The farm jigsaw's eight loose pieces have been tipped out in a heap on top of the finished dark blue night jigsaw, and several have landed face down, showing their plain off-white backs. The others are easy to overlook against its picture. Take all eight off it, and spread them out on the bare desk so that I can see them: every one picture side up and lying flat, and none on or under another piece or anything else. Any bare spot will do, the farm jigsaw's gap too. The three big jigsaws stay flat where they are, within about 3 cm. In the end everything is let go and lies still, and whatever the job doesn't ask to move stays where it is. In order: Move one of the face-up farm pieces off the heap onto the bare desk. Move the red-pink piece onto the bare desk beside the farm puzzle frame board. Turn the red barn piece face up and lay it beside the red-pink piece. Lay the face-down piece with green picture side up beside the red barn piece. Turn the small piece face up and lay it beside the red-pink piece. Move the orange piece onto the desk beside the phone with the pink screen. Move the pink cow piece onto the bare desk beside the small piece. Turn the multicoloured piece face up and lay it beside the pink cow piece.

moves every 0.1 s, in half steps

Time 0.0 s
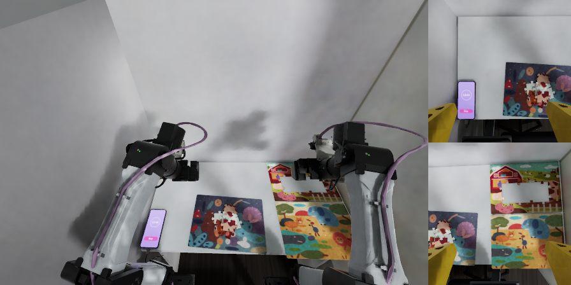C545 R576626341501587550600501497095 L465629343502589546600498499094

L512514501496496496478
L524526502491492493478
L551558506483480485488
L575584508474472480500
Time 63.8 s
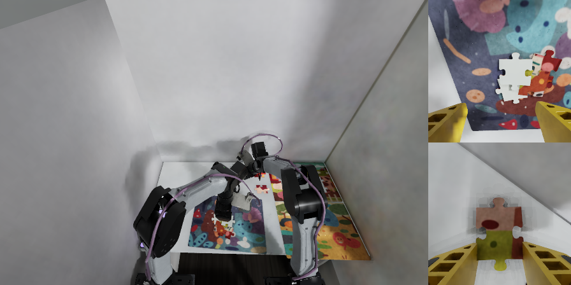C545 R533697395470584545580497560044 L506683337505600504481505402072

R500526478494496497500 L482528481491498513500
R500524480494496497500 L482526481491500513500
R500524480492498497500 L482526479489500513500
R500524478492498499500 L482526479489500513500
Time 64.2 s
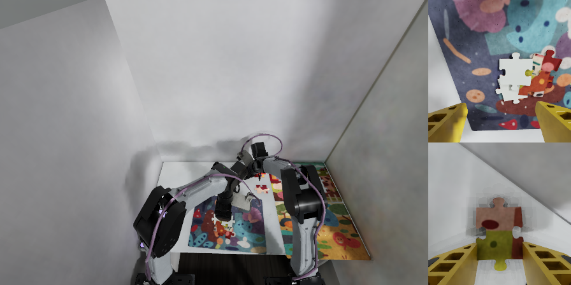C545 R533697395470584546580496560044 L506683337505600504481505402072

R500524478492498499500 L482526479489500513500
R500524478492498499500 L484526479491500513500
R500524478492498499500 L484526479491500513500
R500524478492498499500 L484526481491500513500
R500520482492498499500 L482526479491500513500
R499512488 L482526479489500513500
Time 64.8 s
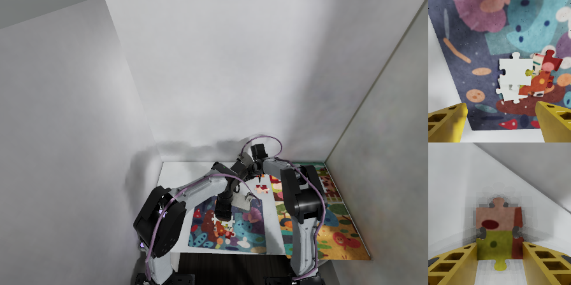C545 R533699394470585544580497560044 L506683337505600504481505402072

R499508492 L482526479489500513500
R499506492 L482526479489500513500
R499506492 L484526479491500513500
R499506492 L484526481491500511500
R499506492 L484524481491500511500
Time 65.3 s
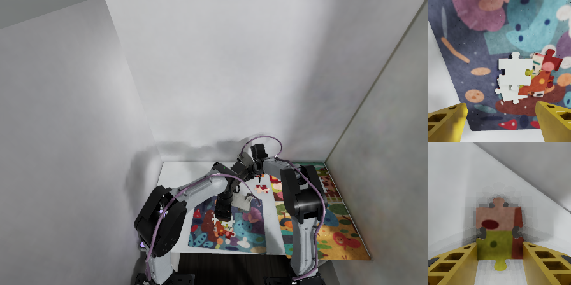C545 R533699393470585544580497560044 L506684337504600503481504402072

R499508492 L487522483491500511500
R499506492 L487520483493500509500
R499506494 L487520483493500509500
R499506494 L487518483493500509500
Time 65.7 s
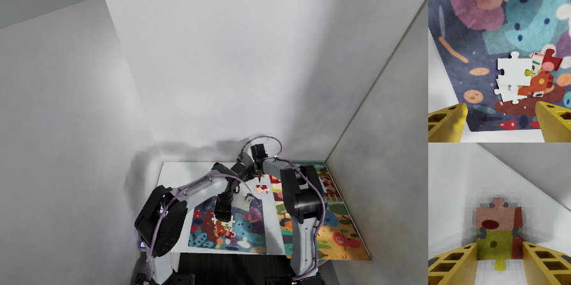C545 R533700393470585543579497561044 L505684337504600503481504402072

R499504494 L489518485493500509500
R499504494 L489518485493500509500
R499504494 L489518485493500509500
R499504494 L489516485493500509500
R499504494 L489518485493500509500
R500504496 L489516485493500509500
R500502496 L489514485495500508500
L489512485495500508500
